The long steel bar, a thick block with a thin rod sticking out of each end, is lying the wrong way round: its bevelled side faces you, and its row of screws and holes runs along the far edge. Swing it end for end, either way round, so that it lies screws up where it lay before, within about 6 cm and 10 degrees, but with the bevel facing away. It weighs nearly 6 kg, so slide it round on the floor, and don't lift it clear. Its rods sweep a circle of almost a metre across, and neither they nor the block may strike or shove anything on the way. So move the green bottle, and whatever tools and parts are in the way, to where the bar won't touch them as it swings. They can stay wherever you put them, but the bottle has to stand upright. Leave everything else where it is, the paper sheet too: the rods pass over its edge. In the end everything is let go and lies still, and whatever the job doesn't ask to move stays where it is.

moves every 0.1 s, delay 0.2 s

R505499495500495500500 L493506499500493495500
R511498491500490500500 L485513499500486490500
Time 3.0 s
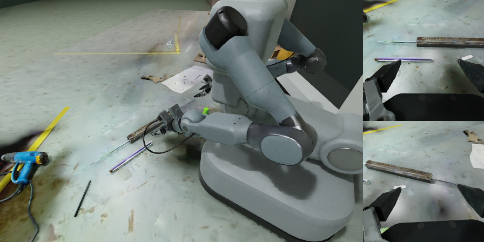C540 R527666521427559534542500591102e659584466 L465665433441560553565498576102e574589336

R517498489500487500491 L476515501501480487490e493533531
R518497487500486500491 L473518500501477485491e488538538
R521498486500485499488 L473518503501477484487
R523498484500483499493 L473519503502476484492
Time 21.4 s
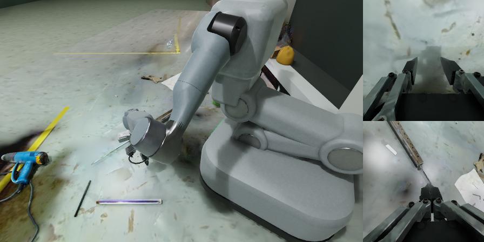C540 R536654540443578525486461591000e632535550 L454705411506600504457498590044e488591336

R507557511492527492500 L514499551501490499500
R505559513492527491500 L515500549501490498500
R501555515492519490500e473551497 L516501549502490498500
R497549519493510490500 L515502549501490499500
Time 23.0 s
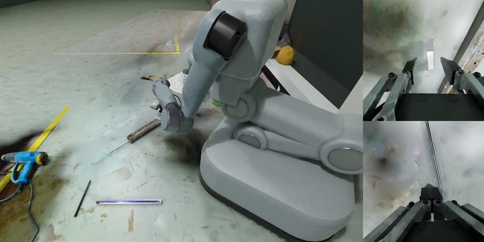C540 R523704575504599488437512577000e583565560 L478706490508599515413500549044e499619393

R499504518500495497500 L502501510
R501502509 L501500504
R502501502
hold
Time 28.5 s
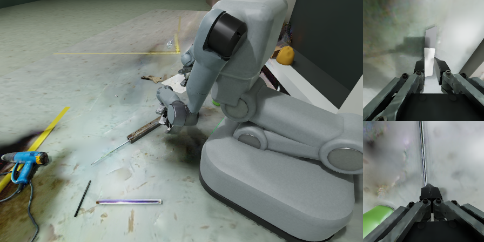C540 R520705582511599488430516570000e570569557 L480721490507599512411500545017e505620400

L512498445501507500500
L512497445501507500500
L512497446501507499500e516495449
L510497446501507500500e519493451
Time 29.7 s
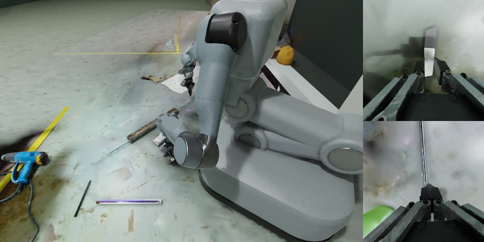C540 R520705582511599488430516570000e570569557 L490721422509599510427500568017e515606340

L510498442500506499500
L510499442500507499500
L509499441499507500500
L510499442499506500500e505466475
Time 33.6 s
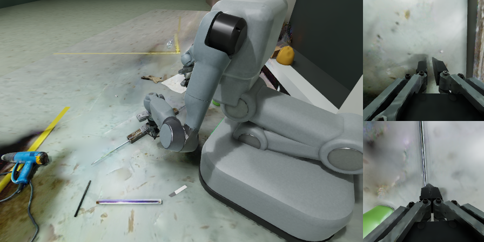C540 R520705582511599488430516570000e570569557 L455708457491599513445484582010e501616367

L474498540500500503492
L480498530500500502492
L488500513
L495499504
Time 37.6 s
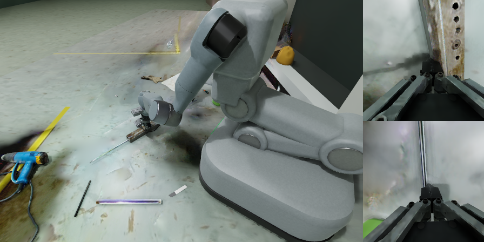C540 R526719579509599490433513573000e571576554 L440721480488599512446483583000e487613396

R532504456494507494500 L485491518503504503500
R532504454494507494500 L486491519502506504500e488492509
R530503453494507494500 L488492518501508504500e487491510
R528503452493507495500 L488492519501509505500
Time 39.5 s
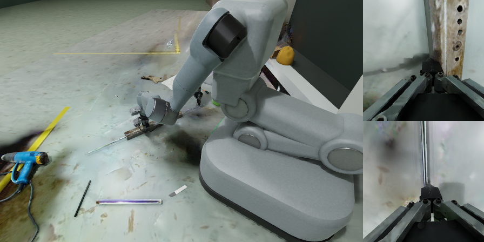C540 R539718564515597482445523580000e580574556 L437721482486598514453481586000e484611396

R511502485499502499500 L492492514502501502500e491493506
R514502480498503498500 L491491516502502503500e490493506
R518502473496504497500 L490491517502505504500
R521503468495504496500 L490491518502505503500
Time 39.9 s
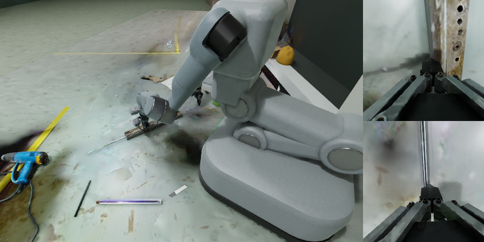C540 R539718564513598484446520582000e582573557 L437721482487598512453483587000e483610398

R523503462495506496500 L490491519502506504500
R525503457494507495500 L490492519502507504500
R526502452493507495500 L491493519502508504500
R500500500500500500500 L500500500500500500500
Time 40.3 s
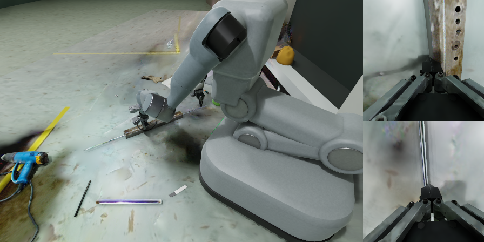C540 R543717558513598482454522586000e586573557 L435720484485598512460483590000e481609400

R500500500500500500500 L500500500500500500500
R498501506
R501501504
R500501504
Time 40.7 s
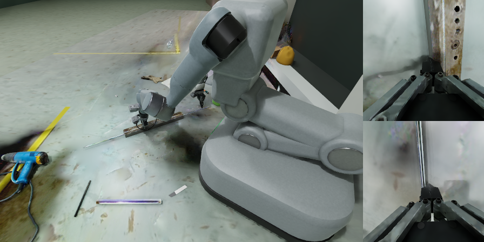C540 R544717556513597481457523588000e588573557 L434720485485598512463483591000e480608401

hold
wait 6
R500500502497498499500 L501500498502499501500
R499500503495497497500 L502500496503498501500
R498504506498499498500 L502503497
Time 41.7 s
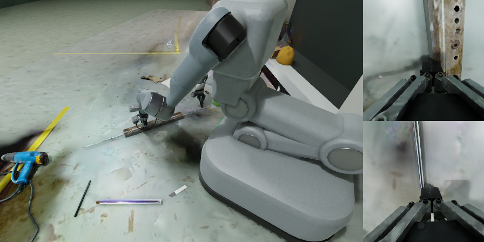C540 R544717556514597480457524587000e587573557 L434720485484598512464483592000e480608400

R499509505 L502506497
R504507498 L501505499
R506504493 L500502503
R506501490 L498498506
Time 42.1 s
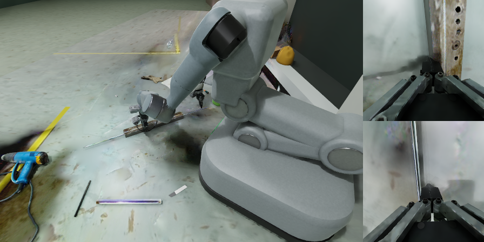C540 R543719557516596478456527586000e583575556 L434720485483597515463480591000e481609399

R506501490 L496495508
R506500488e502495502 L495493512e492494507
R507500486e502495503 L494491516e491493508
R510499482498502498500 L493491516502503502500
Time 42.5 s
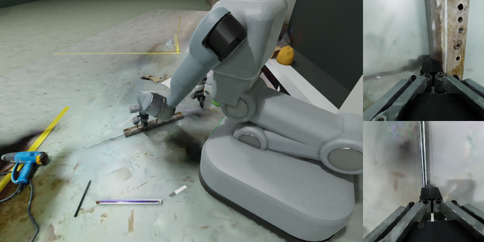C540 R545720555515597479457526586000e585575556 L434721485485598512462483591000e480608401

R512499476496504497500 L493491517503504503500
R515499469495505497500 L492491519503505504500
R518500462494506497500 L492491520502506504500
R500500500500500500500 L500500500500500500500
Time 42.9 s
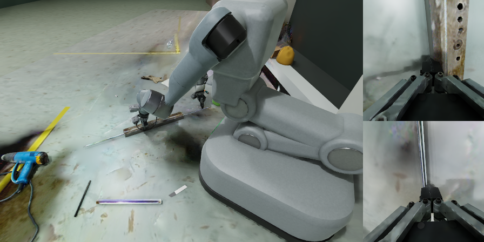C540 R546719552514597479461525589000e586573557 L434721485484598511465484592000e479607402

R500500500500500500500 L500500500500500500500
R501500498 L500500499
R503500497 L502500497
R502500500 L502500498e500501497
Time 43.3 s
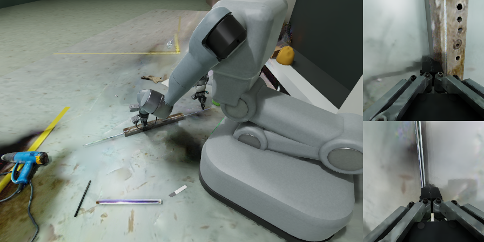C540 R546719550514596478462526589000e587574557 L434721485484598511467484593000e478607402

R502500500 L501501498
R502500500 L501501498
R503500497499499499500 L500499501502499500500
R504500495497497498500 L500497505504498501500
R505501490497497498500 L499495508503498500500
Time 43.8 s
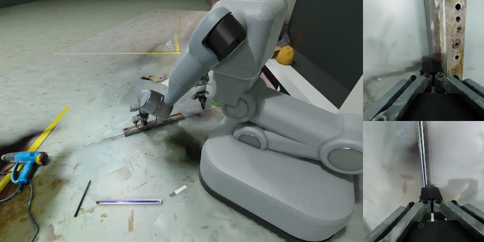C540 R547719550514596477463526589000e587574557 L434721485483598512467483593000e478607402

R506501486 L498493511
R508501481498501499500 L497493513501501501500
R510500476497502499500 L496493515502503501500
R513500469495504498500e501497501 L495493516502505502500
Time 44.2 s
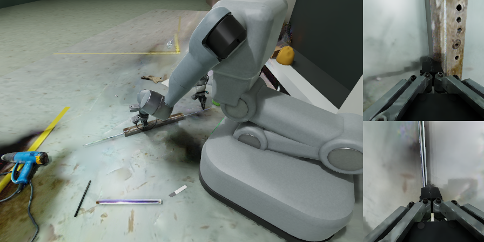C540 R547719550515596478461527588000e587573557 L434720485483598512466483592000e478607401

R515500462494505496500e499497501 L494492518502505503500
R517500458494505496500 L495492519502506503500
R516499455494506496500 L495493520502507503500e492492509
R516499451493507497500 L495492521503508504500e492492509
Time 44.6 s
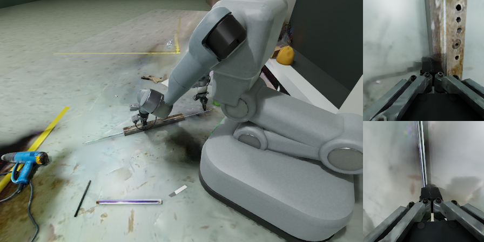C540 R550719544515596476469527591000e588572557 L433721487482598511472484595000e478606403

R500500500500500500500 L500500500500500500500
R500500500500500500500 L500500500500500500500
R498501506 L502499496
R500500503 L502500496
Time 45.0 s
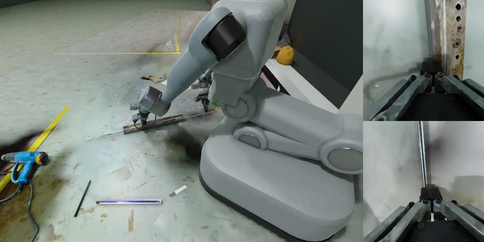C540 R551719540514596474473529592000e591573557 L432721488481597512476484596000e476605404

R500500503 L501501496e500501496
L501502496
L501502496
R500500497497497500500 L501500499501498500500
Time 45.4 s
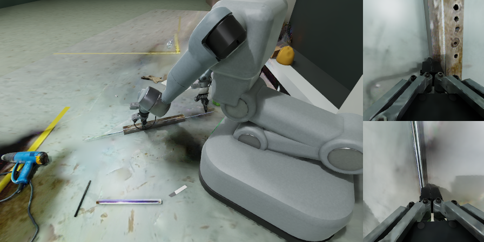C540 R551719541514596475475528592000e590573557 L432720488481597512478483596000e476605403

R502500493495494499500 L501498503503497500500
R502500492497497499500 L500496506503498499500
R502500490 L500495509
R504499485499501499500e496495502 L499494511501501500500
R506499480498502499500e495495502 L498494513501503501500
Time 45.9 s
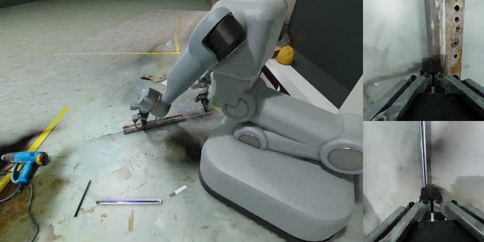C540 R551719540516595472471532590000e588573557 L432720488481597514475482595000e476605402

R508499473497503498500 L497494515501504502500
R510498465495504498500 L497494517502505502500
R512498455494506498500 L496493519502506503500
R514498449495507498500 L496492521503507504500
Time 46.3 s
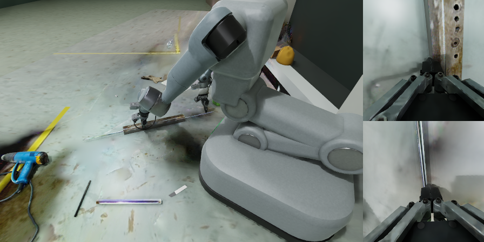C540 R552719539515595474475529592000e588571558 L432720488481597512478484596000e476605404

R513498447495507497500e501500500 L496492524503508504500
R512497446495506497500e496500500 L497492525503508503500e494493510
R510497449496505498500 L498491526504508503500e494492510
R508496448495507498500 L499491525504509503500
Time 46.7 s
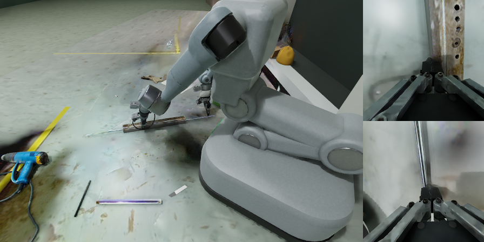C540 R555719528513595472486530595000e591572558 L430721489478597512487485598000e475604405

R500500500500500500500 L500500500500500500500
R500500500500500500500 L500500500500500500500
R496501511503505500500
hold
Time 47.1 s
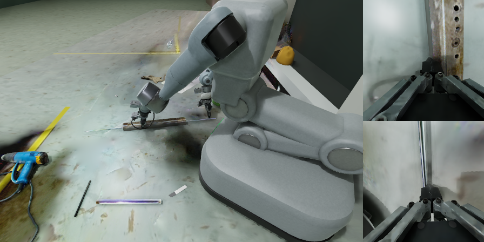C540 R555719523512595472489529595000e592572557 L429720491477596514493484599000e474602407

R502500501
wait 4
R501500496496497499500 L501498503502499499500
R502500491492494498500 L501497505505497499500
R500500492495496499500 L501496508504497499500
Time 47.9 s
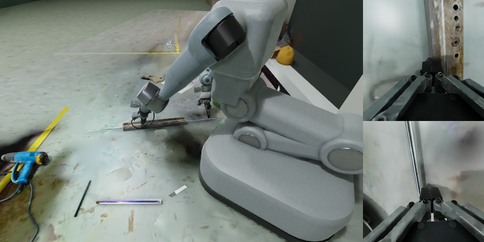C540 R555719523513595470491531595000e591572557 L430720491477596514494484599000e474602407

R499499493e486494503 L501495510
R501498489e486492504 L501494513
R502498486 L501493516
R502497481499501500500 L501493517503502500500
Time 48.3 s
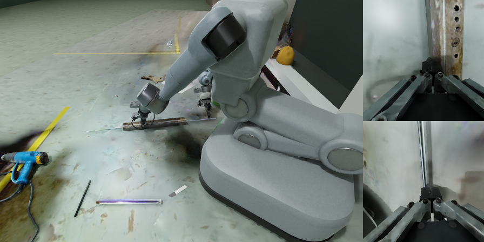C540 R555719521514594467488534593000e588571558 L430720491477596514491483598000e474602406

R503497475498503499500 L501492519503503501500
R503496467497504499500e490498501 L500492521504504502500
R504496460496505498500e487498501 L500492523504506502500
R504495453495504498500 L500492524504507502500
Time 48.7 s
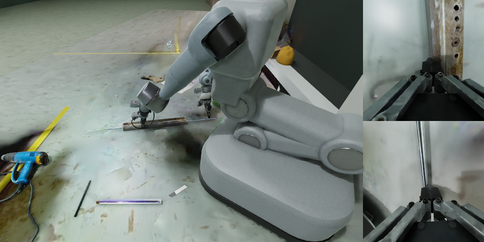C540 R556719520512595471493530595000e587570558 L429720492476596513493485599000e474602407

R503495449495505498500 L500493523503507503500
R500500500500500500500 L500500500500500500500
R500500500500500500500 L500500500500500500500
R499501506
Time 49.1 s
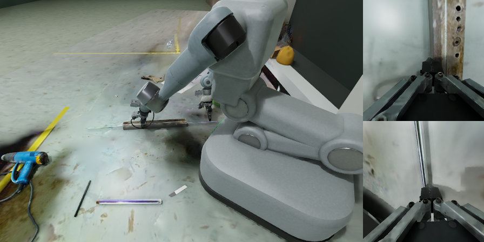C540 R556719512512595470498531595000e585571558 L429720491476596513496485599000e474602407

L499500498
L499500498
L499501498
L499501498
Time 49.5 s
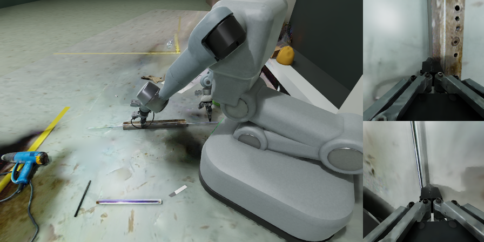C540 R556719513512595470499530595000e586570558 L429720492476596513496485599000e474602407

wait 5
R507500501499499500500 L489501496501500504500
R514501502497498500500 L478502492502501507500
R519502503497498500500 L473504491502501508500
R519502504498498500500e496492503 L474504495502501508500
R512501497e491493503 L486502502501500504500
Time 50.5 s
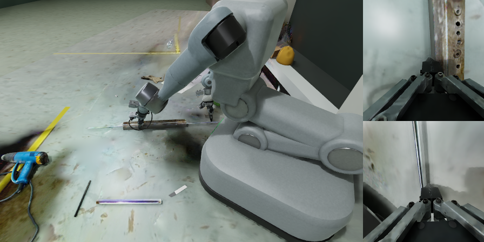C540 R560719513513594468497533594000e586570559 L423720490470594515498483599000e473602406

R505499493 L497500508
R499498488 L502495515
R500497487 L502494514
R501497485e491497501 L502494514501501501500
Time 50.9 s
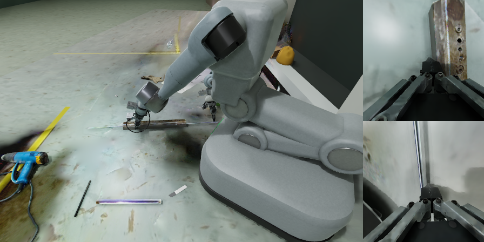C540 R564719512513593467496534594000e585568559 L418720491465592516499483598000e473602407

R501497480499501500500e490498500 L502493518
R502496474498502500500 L502493520502503502500
R502495468496504500500 L501493522503505502500
R501495459495506499500 L502493526504506503500
